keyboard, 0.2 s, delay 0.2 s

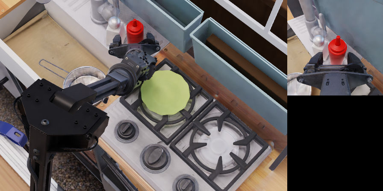R -20 797 512, -5 62 79, 100 -1 8, 55. Camera 841, 0 90 44, 100 0 0

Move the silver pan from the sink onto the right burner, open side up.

> a9 r13 s14 k1 q9 l4
